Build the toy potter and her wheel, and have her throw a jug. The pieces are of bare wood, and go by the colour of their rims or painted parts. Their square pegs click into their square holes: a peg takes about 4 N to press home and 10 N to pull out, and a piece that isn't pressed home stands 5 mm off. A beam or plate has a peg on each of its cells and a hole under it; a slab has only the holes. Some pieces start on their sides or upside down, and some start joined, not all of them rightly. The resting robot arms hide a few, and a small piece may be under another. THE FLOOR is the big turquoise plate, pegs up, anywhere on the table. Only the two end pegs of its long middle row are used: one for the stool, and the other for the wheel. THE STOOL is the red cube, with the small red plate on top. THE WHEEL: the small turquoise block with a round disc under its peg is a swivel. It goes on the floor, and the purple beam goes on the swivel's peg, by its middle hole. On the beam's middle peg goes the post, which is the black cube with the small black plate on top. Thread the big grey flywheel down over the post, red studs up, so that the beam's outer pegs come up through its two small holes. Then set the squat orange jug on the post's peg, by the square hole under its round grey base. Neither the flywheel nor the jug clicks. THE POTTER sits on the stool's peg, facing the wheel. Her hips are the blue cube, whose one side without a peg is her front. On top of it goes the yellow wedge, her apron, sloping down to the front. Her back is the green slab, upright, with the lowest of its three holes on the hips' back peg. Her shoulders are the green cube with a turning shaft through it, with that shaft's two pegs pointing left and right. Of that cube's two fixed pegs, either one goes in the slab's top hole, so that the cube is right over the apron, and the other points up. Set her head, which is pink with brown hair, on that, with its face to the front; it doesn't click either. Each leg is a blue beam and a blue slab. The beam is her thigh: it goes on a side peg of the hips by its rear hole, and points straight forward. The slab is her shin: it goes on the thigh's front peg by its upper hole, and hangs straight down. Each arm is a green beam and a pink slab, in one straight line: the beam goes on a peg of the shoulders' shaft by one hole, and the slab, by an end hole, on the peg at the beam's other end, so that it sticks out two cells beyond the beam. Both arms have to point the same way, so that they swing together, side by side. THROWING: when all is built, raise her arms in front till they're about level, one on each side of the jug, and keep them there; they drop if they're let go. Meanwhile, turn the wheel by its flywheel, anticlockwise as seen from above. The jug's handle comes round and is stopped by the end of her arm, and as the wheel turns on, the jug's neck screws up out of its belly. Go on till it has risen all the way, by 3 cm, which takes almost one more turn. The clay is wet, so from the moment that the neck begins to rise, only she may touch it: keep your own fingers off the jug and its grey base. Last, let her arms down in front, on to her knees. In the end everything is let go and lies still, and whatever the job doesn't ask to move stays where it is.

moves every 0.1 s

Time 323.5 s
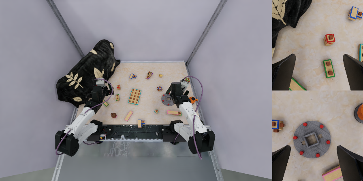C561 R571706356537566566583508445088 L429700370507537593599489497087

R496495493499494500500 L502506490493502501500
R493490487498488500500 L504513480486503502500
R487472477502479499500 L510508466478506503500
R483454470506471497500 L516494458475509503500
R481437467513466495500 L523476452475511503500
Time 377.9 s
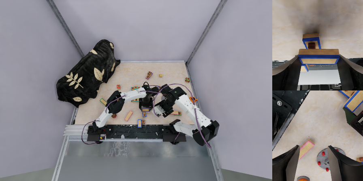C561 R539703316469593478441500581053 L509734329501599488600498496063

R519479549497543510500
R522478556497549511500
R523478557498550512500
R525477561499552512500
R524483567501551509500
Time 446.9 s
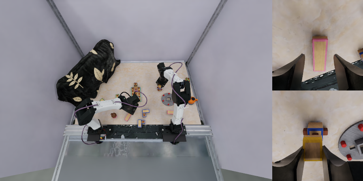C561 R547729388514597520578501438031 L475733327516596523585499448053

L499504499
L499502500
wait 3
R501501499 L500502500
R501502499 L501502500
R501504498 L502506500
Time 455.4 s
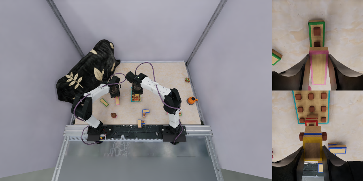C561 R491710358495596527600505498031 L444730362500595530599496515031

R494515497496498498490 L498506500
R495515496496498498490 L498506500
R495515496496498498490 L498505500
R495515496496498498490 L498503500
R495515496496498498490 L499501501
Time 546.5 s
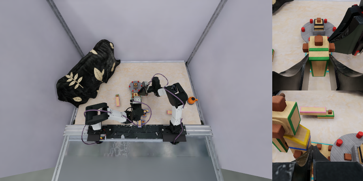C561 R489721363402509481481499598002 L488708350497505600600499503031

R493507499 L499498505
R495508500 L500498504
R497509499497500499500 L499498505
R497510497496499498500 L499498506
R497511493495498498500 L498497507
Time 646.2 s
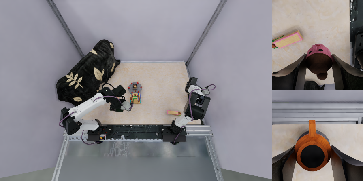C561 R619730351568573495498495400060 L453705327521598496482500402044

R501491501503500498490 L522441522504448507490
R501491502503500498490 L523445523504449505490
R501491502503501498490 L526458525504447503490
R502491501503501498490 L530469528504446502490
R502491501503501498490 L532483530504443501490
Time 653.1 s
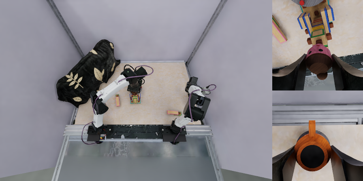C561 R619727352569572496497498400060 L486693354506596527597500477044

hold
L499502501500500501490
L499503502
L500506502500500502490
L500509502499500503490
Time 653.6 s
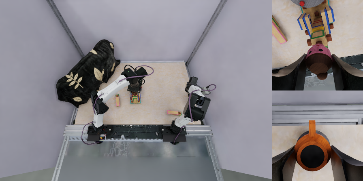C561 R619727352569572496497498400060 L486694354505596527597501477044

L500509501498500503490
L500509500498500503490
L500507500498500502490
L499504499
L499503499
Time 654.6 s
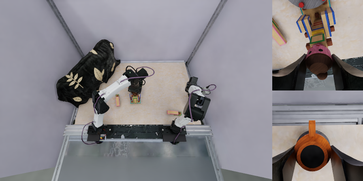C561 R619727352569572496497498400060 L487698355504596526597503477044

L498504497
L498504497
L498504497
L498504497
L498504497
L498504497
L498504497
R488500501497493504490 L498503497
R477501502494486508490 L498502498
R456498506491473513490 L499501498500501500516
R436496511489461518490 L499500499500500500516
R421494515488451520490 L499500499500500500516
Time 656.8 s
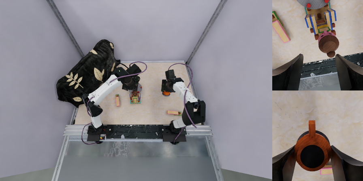C561 R557716367507591540599497488060 L481685354512593534598494481059

R413486518501440513490 L433480500493485496500
R413485516503440513490 L446505502492488497494
R412483516505439513490 L461526505492492496494
R411482514506439514490 L471549504490495497495
R411482513508439515490 L479559509491495497500
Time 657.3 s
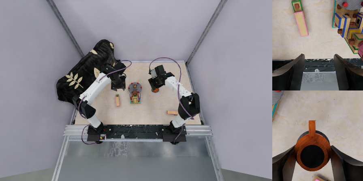C561 R527711375470589535582505557060 L457693358503597523600496503053

R411482511509439517490 L481564511491495496500
R411481508509439518490 L479564514492494496500
R411480508510440520490 L479565514492494496500
R411479507512441521490 L480568513491494497500
R419484506511448520490 L486562508491496498500
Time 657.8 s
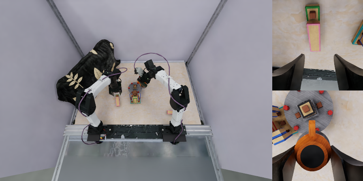C561 R503707383445581519537503593060 L446717361499599510599499514053

R427489505511455519490 L490552505492497497500
R447500501506468515490 L496533501495499497500
R463509496502478512490 L499520497497500497500
R476509493499485509490 L502508496498501497500
R479504493499489509490 L502503495498501497500
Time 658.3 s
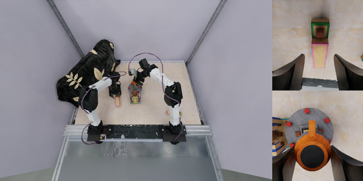C561 R489709387435576507506496600060 L442732362498600504598501518053

R480501493498491509490 L503500495498501497500
R480500493498492510490 L502500495497501497500
R480501492497492509490 L502500494497501497500
R481501491497492509490 L502500494497501497500
R481500491497492509490 L502500494497501498500
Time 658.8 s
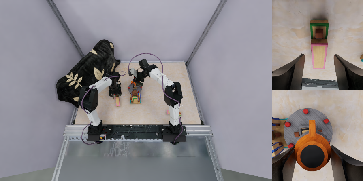C561 R489709387435575508505495600060 L443732363498600505598501517053

R481500491497492509490 L501500494497501498500
R481500491497492509490 L501500494497501498500
R481499491497492509490 L501500494497501498500
R481499491496492509490 L501500494497501498500
R481499491496492509490 L502500494497501498500
R481499491496492509490 L501500494497501498500
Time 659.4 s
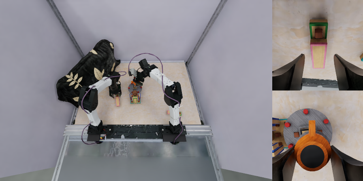C561 R489709388434575508505495600060 L443732363499600504599500517053

R481499491496492509490 L501500494497500498500
R481499491496492509490 L500500495
R483499491497493508490 L499500495
R485496493498494507490 L499500495
R488496494498495506490 L499501495
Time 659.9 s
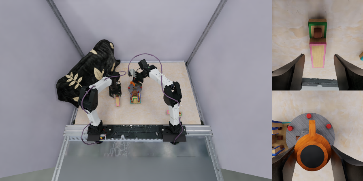C561 R486710386432573504502496600060 L443732363500600504599499517053

R491496495498496505490 L499500495
R492496496498497505490 L499500495
R493496496498497504490 L499500495
R493496496499497504490 L499501495
R493496496499497504490 L499501495
R493496496498498504490 L499500495
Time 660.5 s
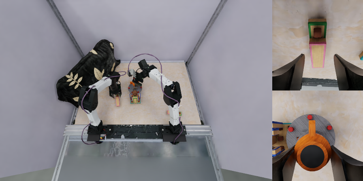C561 R486710386431572503501496600060 L443732362501600504599499517053

R493496496498498504490 L499500495
R493496496498498504490 L499500495
R493496496498498504490 L499501495
R492495495499498504490 L498502495
R492494495499498504490 L498503495497500501500
R492493495500498503490 L498506496497500501500
R493492495500499503490 L498509496496500501500
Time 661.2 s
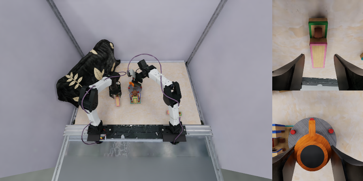C561 R484710385430571501499497600060 L443733362500600502599499517053

R495492496 L498513497496500501500
R496492497 L498514497497500501500
R498492497 L499512498
R498493497 L500511500
R498493497 L501509502
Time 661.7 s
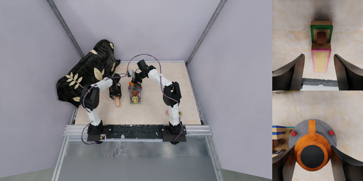C561 R483709385429571501498496600060 L442737360499600498599502517053

R499493497 L501510502500500500500
R499493497 L500510502
R499493497 L500509502
R499493497 L500508502
R500493497 L500505502
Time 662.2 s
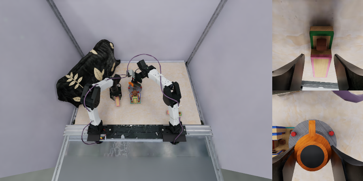C561 R483709385429571501498496600060 L442740360498600497599502517053

R500493497 L500504502
R500493497 L500502502
R500493497 L500502502
R500493497 L500502501
R500493498 L500502501
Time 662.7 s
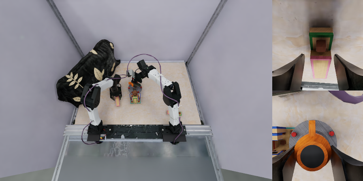C561 R483709385429570501498497600060 L443740360499600497599502517053

R500494498
R500494498
R501494499
R501495499
R501495499
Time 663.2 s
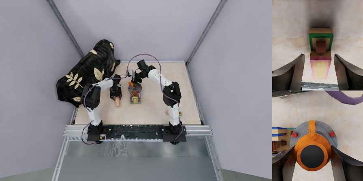C561 R482709384428570501498497600060 L443741360499600498599502517053

R501494499
R501495499
R501495499
R501495499
R501495499
R501495499
R501495499
R501495499
R501495499
R501495500
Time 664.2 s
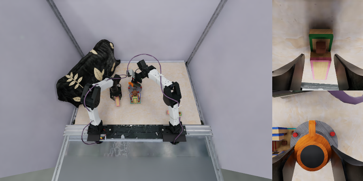C561 R483709384428570501498497600060 L443741361499600498599502517053

R500496500
R500498500
hold
hold
R501499501 L500500500500500500460
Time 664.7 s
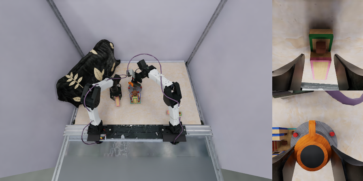C561 R483708384428569501499497600060 L443741361499600498599502517048

R502500501 L500500500500500500460
R504500502 L500500500500500500460
R505500503 L500500500500500500470
R505499503 L500499500500500500469
R505500503 L500499500500500500469
R504500502
R504500502
R504500502
R505500503
R505500503
R504500502
R503500501
R503500501
R503500501
R503500501
R503500501
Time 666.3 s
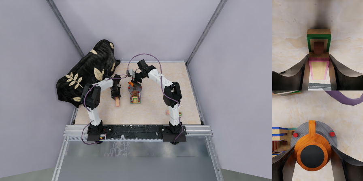C561 R483708384428569501498497600060 L443741361499600498599502517031

R502500500
hold
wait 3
R501500500
R502500500500501499490
R503500501
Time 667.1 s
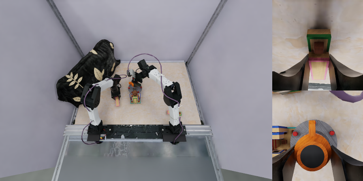C561 R483708384428569501498497600060 L443741361499600498599502517031

R503501501500501498490
R503503501
R502505501
R502509502499501497490
R502513502498501497490
R502513503498501497490
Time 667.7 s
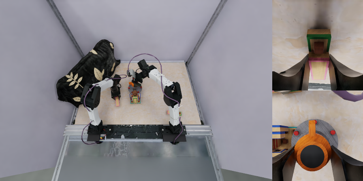C561 R484708384428570500498498600060 L443741361499600498599502517031

R501516503498501497490
R501519503497501496490
R501519503497501496490
R501519503498501497490
R501520504498501497490
R501522504498500497490
R500523504
R500523504
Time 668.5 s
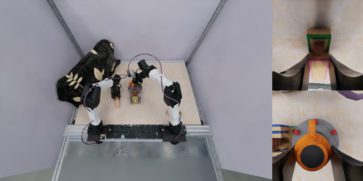C561 R484708383429570500498498600060 L443741360499600498599502517031

R500524504499500498490
R500523504
R499521505
R499517506
R499517505
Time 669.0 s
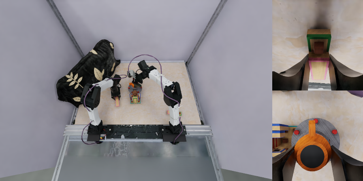C561 R484710383429570499497498600060 L442741360499600497599502517031

R499518505
R499517505
R499518505
R499518505
R499518504
R499517504
R500517504
R500518504498500498490
R500517504498500498490
R500517504
R499517504498500498490
R499517504498501498490
R499517503498501498490
R499517504498501498490
R499517504498501498490
R499517504498501498490
R499517504498501498490
R499517504498501498490
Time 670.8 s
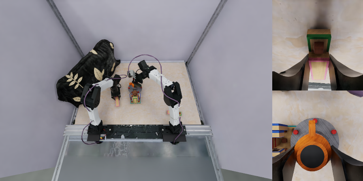C561 R484710384428570500497497600060 L442741360499600497599502517031

R499517504498501498490
R500517503498501497490
R501516502498501497490
R502516502498501496490
R503516503498501496490
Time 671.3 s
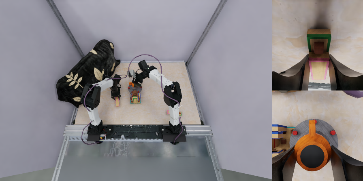C561 R484710384427569500497497600060 L442741360499600497599502517031

R503516503498501496490
R503514502498501496490
R502512501498501496490
R501508501499501497490
R500504500499500498490
R503509499498501497490
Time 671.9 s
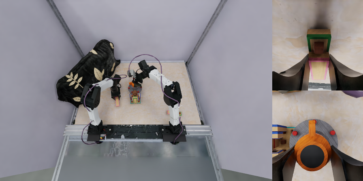C561 R484710384427568499497497600060 L443741360499600497599502517031

R506514498497501495490
R510521496496502492490
R514530495494502489490
R515527497496503489490
R516524500497503489490
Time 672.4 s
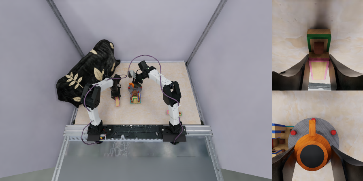C561 R484713385428569499497499600060 L443741360499600498599502517031

R516523504499503489490
R516521508501503490490
R515519511503503490490
R514518515505504490490
R514517516506504491490
R513516518507504491490
R510514513505503492490
R507513510504502493490
R505512508503502494490
R504511506502502494490
R503510504501501495490
R502509502501501496490
R501508501500501496490
R501508500500501496490
R501508500499501496490
R500508499499501496490
R500508499499501496490
R500508499499501496490
R500508499499501496490
R500508499499501496490
R500508499500501496490
R501507499500501497490
R501507499500500497490
R501507499500500497490
R501506499 L499496497499500500490
R500504499500500498490 L498491495498501501490
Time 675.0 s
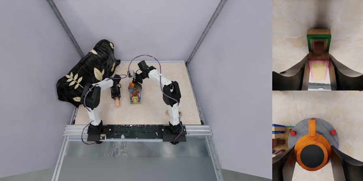C561 R484713385428570499498499600060 L443741360499600498599502517031

R500502499499500499517 L499482497499501500490
R500501500499500500517 L500473500500501499490
R500500500499500500516 L506467502505509491490
R500496500 L512464502509517484490
R501487497500500500500 L517466501515528476490
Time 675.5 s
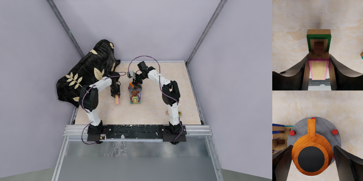C561 R484716385429570497498501600076 L444733363504600502599496512031

R503482495499500499500 L520470502521536472490
R504471493 L520478499525540472490
R504462493498500499500 L520482499528542473490
R507456493500500498500 L521482501533543475490
R509453493501501497500 L522480503536543476490
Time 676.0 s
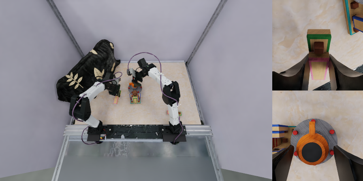C561 R484706385429570498498501600076 L448723361540589521587470462031

R523457487502503493500 L522478504540542478490
R535461481504505490500 L522477505542542480490
R553463470506507487500 L522477505545541482490
R566457463510508486500 L522476504547540483490
R576460457512508485478 L522475503549538485490
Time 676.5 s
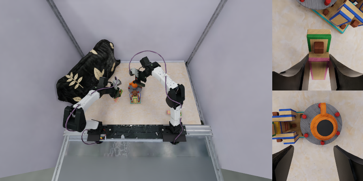C561 R495697377439579503503498600073 L452716361568565533555484418031

R579467457512507484478 L522473503551537486490
R581481456509507482484 L522471502554536488490
R581493454506506480500 L521471502555535489490
R581498452504505479500 L520471499556533490490
R582498450503504478500 L519470498557532491490
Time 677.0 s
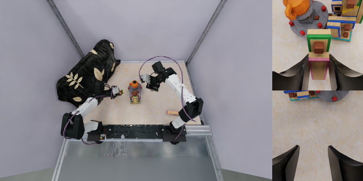C561 R522691361456588515510488599054 L457710362587537533522531408031

R582496449502502478500 L518470496559530492490
R581496448501501478500 L517468494560529492490
R580498447499500479500 L516469492561528493490
R579500447497500479500 L515471490561527494490
R576502451497499479500 L514476489560525495490
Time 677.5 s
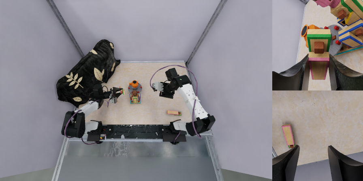C561 R550690345477595519512483598054 L461701362597512522503581442031

R573504454497498480500 L513479487559524496490
R564518463497497482500 L512483487556521496490
R557530470497497484500 L511486487553519496490
R547548477496496486500 L511498489541514497490
R541558485496496488500 L511507490531510498490
